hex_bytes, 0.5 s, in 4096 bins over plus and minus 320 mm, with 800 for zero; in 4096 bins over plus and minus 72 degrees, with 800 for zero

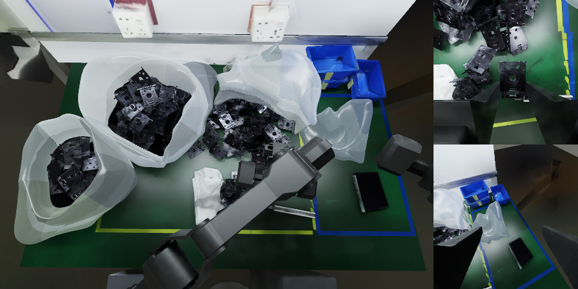R 390 460 156, 31 64 70, 91 1 -42, 86. L 142 678 152, 2 98 19, 98 1 -18, 34. Camera 761, 0 94 35, 100 0 0

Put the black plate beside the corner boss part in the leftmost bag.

80080080080080080000086569556C70A8E2809A9E
